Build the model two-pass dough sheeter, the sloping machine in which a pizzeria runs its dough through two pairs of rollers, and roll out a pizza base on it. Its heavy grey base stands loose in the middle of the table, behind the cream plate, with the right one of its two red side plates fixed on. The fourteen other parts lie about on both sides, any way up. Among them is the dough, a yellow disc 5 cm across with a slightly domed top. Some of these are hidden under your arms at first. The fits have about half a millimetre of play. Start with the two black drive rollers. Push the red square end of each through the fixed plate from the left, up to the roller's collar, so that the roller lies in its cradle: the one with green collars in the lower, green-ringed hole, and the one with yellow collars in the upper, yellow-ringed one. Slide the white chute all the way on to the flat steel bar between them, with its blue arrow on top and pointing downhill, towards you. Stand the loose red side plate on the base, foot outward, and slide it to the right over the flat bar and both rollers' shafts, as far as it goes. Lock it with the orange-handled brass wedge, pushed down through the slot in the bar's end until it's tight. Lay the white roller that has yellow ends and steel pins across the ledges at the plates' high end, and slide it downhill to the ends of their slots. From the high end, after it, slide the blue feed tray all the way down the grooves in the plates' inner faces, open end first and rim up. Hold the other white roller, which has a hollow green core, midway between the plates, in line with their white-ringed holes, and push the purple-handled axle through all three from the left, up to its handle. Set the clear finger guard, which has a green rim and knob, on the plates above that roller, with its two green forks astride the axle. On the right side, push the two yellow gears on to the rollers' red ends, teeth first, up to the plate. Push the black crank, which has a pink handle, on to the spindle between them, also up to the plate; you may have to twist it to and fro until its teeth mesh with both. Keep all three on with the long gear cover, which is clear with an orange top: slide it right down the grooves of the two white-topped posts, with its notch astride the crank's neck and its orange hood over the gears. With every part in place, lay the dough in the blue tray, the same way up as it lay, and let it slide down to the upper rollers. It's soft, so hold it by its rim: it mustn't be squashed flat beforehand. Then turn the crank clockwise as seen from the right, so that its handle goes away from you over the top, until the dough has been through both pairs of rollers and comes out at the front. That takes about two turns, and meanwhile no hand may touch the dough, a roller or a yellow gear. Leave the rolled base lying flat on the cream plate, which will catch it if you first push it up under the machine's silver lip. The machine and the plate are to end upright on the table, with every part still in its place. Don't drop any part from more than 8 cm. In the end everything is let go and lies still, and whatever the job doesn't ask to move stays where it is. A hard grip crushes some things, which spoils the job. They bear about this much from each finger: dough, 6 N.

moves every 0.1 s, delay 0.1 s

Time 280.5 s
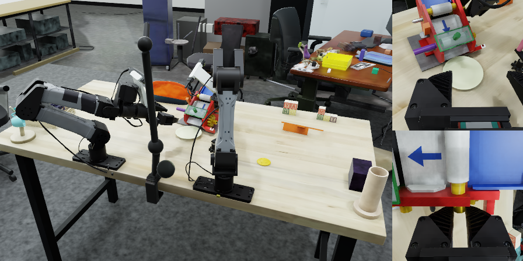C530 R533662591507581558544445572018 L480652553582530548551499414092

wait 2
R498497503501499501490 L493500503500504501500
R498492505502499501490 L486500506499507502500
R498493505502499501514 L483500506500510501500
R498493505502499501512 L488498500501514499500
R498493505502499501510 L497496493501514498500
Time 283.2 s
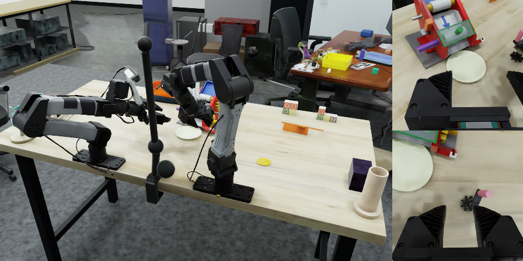C530 R510660537543579544588475459044 L474653555587532539542498409092

R524494475539532496500
R525496487536525497500
R525500496533519497500
R529504505524513494500
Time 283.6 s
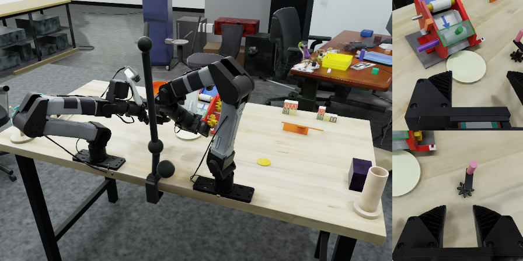C530 R510662528551569552575494434044 L474653555587532539542498409092

R530507511516508491500
R529501511510505488500
R530496507506503485500
R527494505505502484500
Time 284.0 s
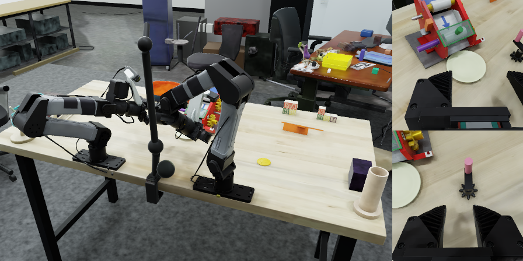C530 R511665529551566555570505429044 L474653555587532539542498409092

R526494504504501485500
R526494504504501485500
R526495504503501485500
R520493505504501487500
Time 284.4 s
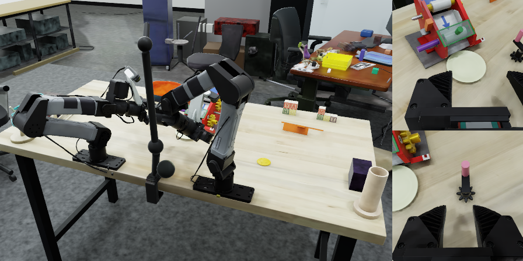C530 R514666529554564555569503428044 L474653555587532539542498409092

R513492506504500490500
R509492505504499492500
R506493503503499495500
R504496502501499497500
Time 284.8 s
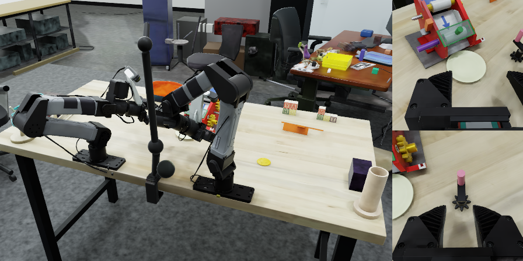C530 R517665531559558557570500428044 L474653555587532539542498409092

R502498501
hold
hold
hold
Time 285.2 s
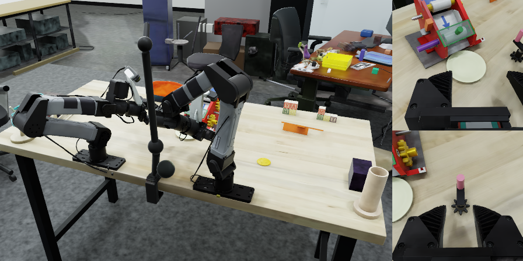C530 R517664531559556558570499428044 L474653555587532539542498409092

hold
R504509502
R508518505500501501500
R510523508
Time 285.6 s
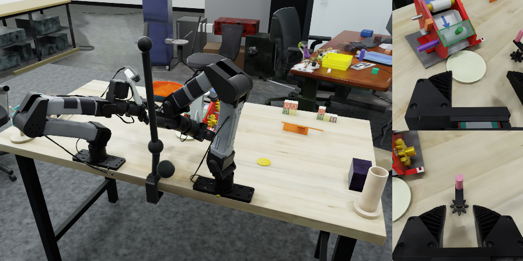C530 R519667532560557557569500428044 L474653555587532539542498409092

R511523509
R509519508498499497500
R508516506497498496500
R504509504497498497500
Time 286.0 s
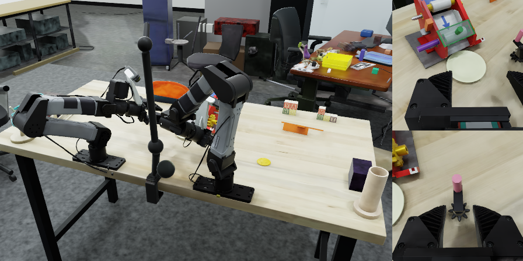C530 R522674534560557557568501427044 L474653555587532539542498409092

R502504502498498498500
R499502502
R498502502
R498501502
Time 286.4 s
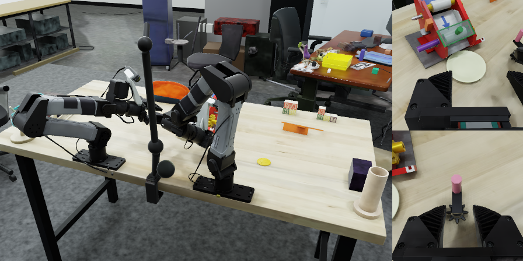C530 R523674534560557556570498428044 L474653555587532539542498409092

R498501502
R499501501
hold
hold
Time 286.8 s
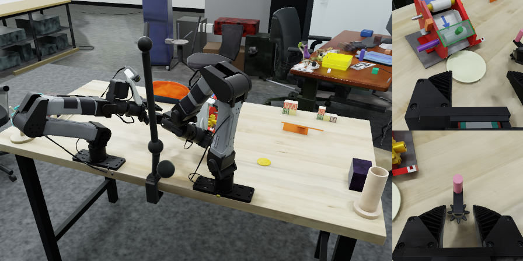C530 R522675535560557557570499428044 L474653555587532539542498409092

hold
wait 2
R500500500500500500460
R500500500500500500460
R500500500500500500480
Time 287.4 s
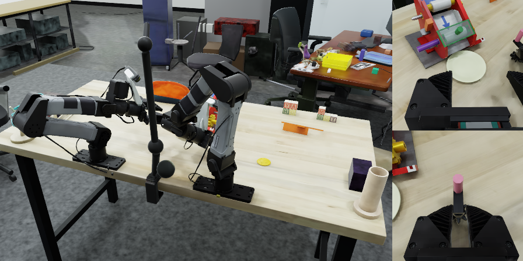C530 R522675535560557557570498428015 L474653555587532539542498409092

R500500500500500500486
R500500500500500500486
R500500500500500500486
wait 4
R500488501499501502490
R500477502498502505490
R505467506496507511490
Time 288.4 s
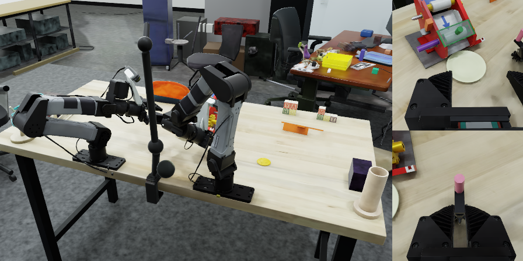C530 R525674533562558554568494427015 L474653555587532539542498409092

R507462513496512518490
R513469516492516522490
R516479516488518525490
R514485517487518528490
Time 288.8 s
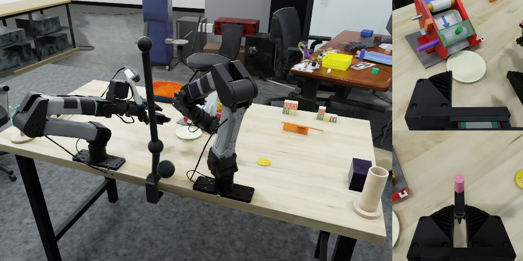C530 R533664537561571535551499414015 L474653555587532539542498409092

R510489519487519531490
R506493521489519534490
R503493524492520536490
R501493526496521537490
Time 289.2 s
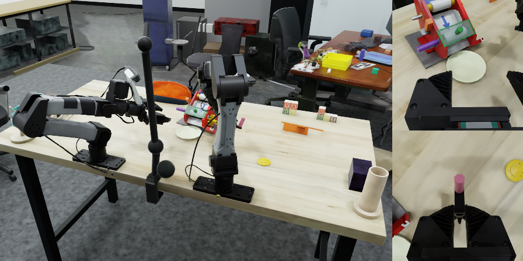C530 R542661541544589508526496403015 L474653555587532539542498409092

R500493528498522537490
R498493529501523537490
R497492531503523537490
R495492533506524537490
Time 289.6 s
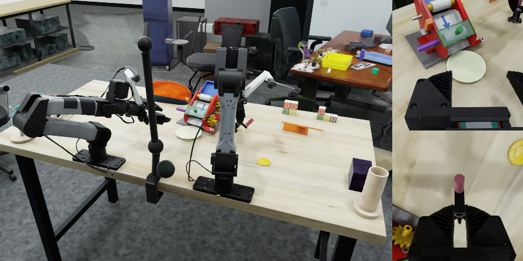C530 R548661547513599494500494400015 L474653555587532539542498409092

R495492535508526537490
R493494538511526537490
R492495542512526536490
R487497542513524534490
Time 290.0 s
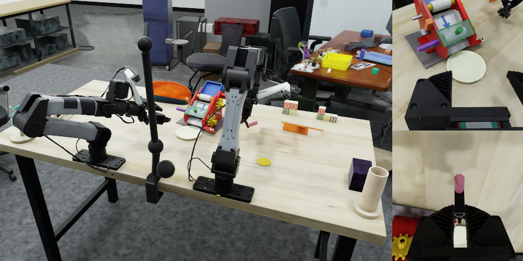C530 R553663556481598500473495404015 L474653555587532539542498409092

R485498543514523532490
R482497541514521528490
R480497538512519526490
R471500530507512522490
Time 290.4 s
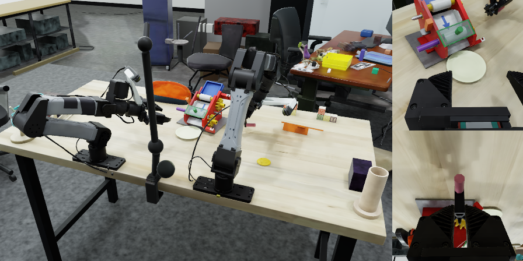C530 R552666567462590519454499411015 L474653555587532539542498409092

R463504523503506518490
R464503518502503514490
R464501516502501512490
R469500513502501511490
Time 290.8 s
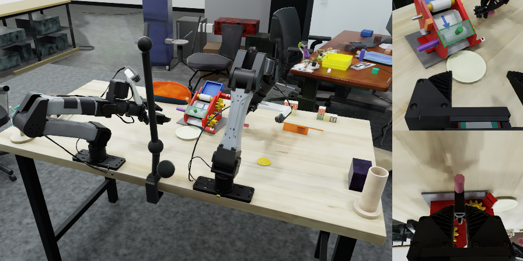C530 R546669572455586523450496414015 L474653555587532539542498409092

R473500511501501510490
R477499508500501509490
R479498507501500508490
R482497506501500507490
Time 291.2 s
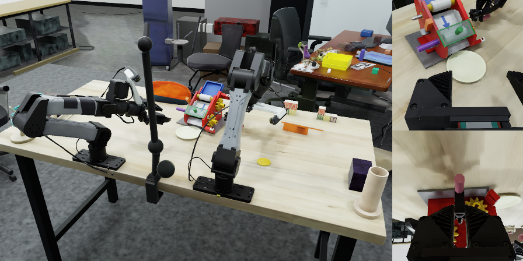C530 R543670574453585523449495414015 L474653555587532539542498409092

R484496505501500507490
R485495505501500507490
R486495505501500507490
R486495505501499507490
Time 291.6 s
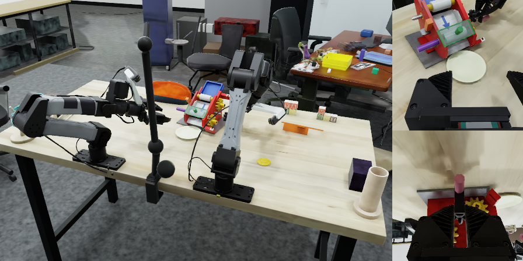C530 R542670574452585523449495414015 L474653555587532539542498409092

R486495505502499507490
R488495505502499506490
R492494503502500504490
R496496502
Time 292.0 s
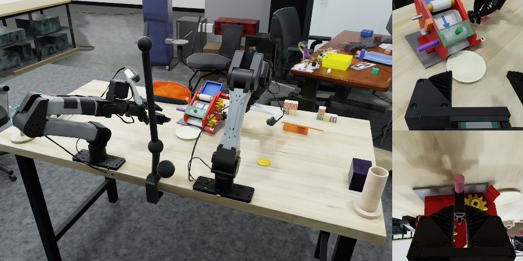C530 R539670575448582524450493414015 L474653555587532539542498409092

R499497501
hold
hold
hold
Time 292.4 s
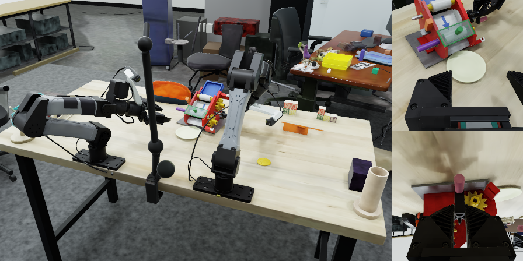C530 R539669575447581524450492414015 L474653555587532539542498409092

R500499502
R500499503
R499499504
R498499504
R498499505
R498499504
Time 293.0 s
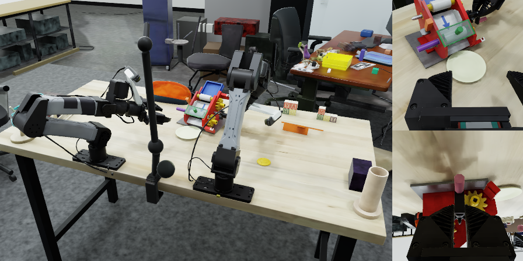C530 R538669576447581524450492414015 L474653555587532539542498409092

R498499504
R497499504
R495499505
R493499506
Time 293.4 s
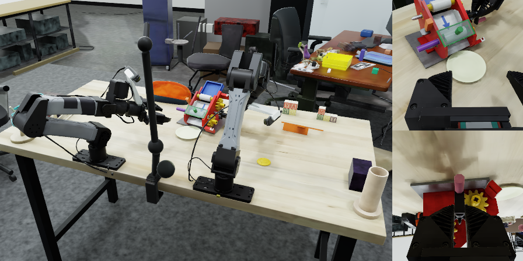C530 R537669576447581524449492414015 L474653555587532539542498409092

R493499505
R492499506
R490499507
R494499504
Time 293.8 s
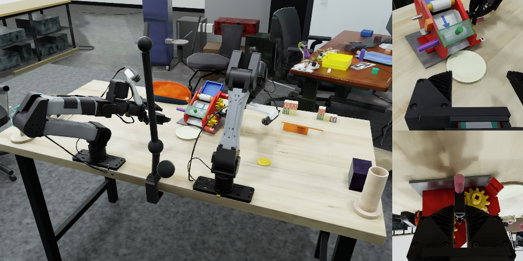C530 R535669578447581525449493414015 L474653555587532539542498409092

R495499504
R494499504501499498490
R494499504
R494499503
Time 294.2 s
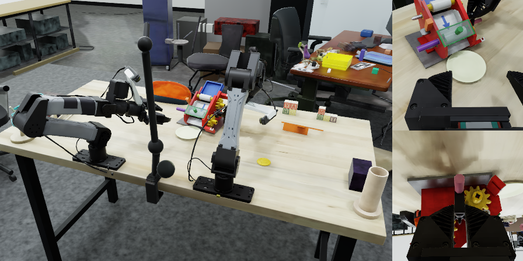C530 R533669579447581525449493414015 L474653555587532539542498409092

R492499504
R492499504
R490499505
R488499506
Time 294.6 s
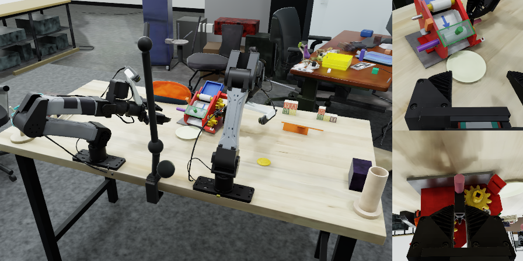C530 R533669579447581525448492415015 L474653555587532539542498409092

R500500500500500500490
R500500500
hold
hold
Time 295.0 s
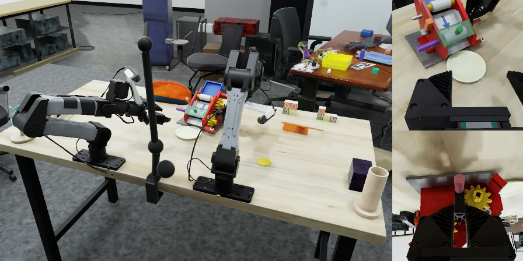C530 R532669580447581525448493415016 L474653555587532539542498409092

R498500501
R495499502
R493499503
R490499504
R488498505
R486498506501499501490
R500500500500500500490
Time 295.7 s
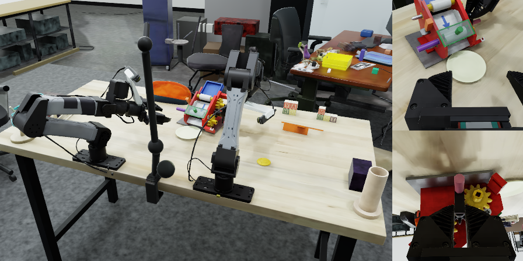C530 R532669580447581525448492415016 L474653555587532539542498409092

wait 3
R498500501501498499490
R497500501502497499490
R495500502503496499490
R494499503503496499490
R492499503503496499490
R491499504503496500490
R489499504503496500490
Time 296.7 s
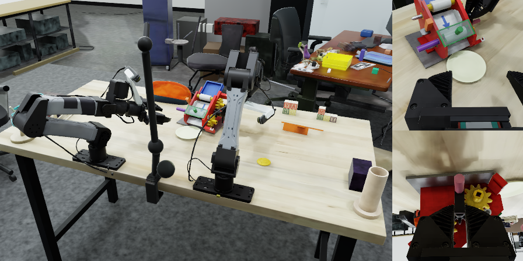C530 R532669580447581525449493414016 L474653555587532539542498409092

R488498505503496500490
R488498504503496500490
R488498504503496500490
R489499504503496500490
R489499504503496500490
R489498504503496500490
R489499504502496500490
R489499504502496500490
R490498504503496500490
R495495503502498500490
R500493501502500499490
R500493501502500499517
R499493501502499499517
R499493501502499499514
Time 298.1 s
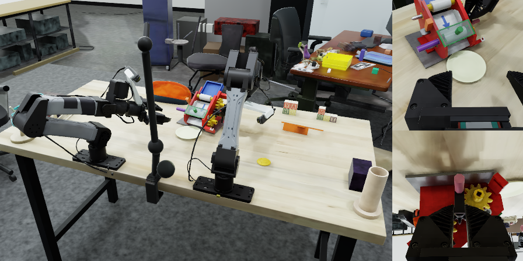C530 R531669580447581525450494414031 L474653555587532539542498409092

R501493501
R515488497502501498500
R528482493502502496500
R539475487504500495500
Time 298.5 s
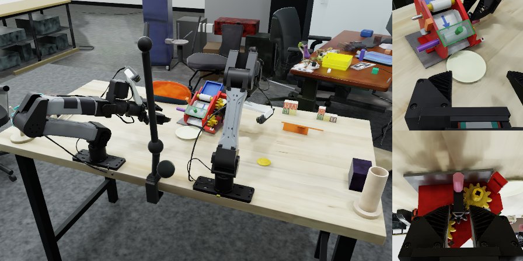C530 R531669579446581524450492414031 L474653555587532539542498409092

R549470485507498493500
R554475487516490486500
R555480491523483479500
R555484491526477473500
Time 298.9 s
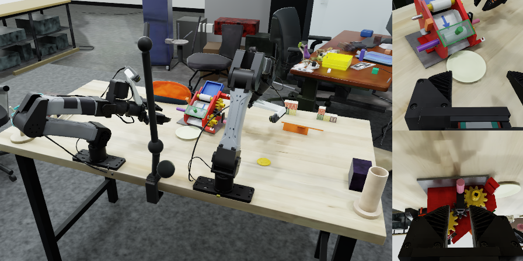C530 R546663574450582529453502412031 L474653555587532539542498409092

R554489489525474469500
R553494485521473467524
R553496483518472466524
R554496483516472464516
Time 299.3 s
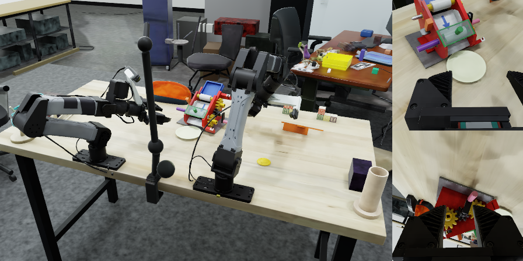C530 R561661573464584541479535409055 L474653555587532539542498409092

R555495483515471463505
R554495483512471462500
R552495483510471462500
R551496483507471461500
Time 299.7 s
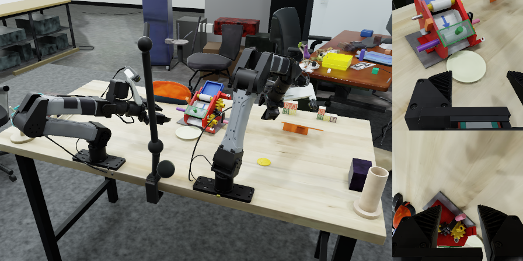C530 R577660571481586548518551416059 L474653555587532539542498409092

R551496483505471461500
R552497483502472461500
R552497483500472461500
R553496482498473461500
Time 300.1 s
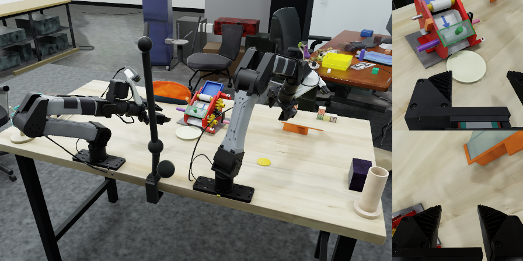C530 R591660569498585552556544430059 L474653555587532539542498409092

R552496481495475461500
R549498481493478464500
R545499481491480467500
R538507484491484474500
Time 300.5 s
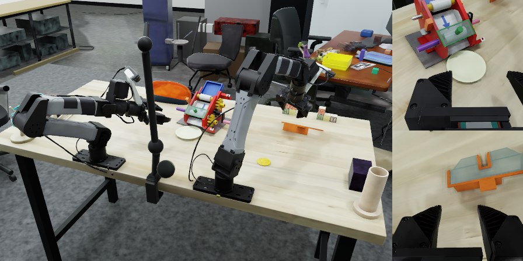C530 R606658567516583553582519447059 L474653555587532539542498409092

R533514487491488479500
R523522491492493486500
R514532493492497493500
R508532491493499498500
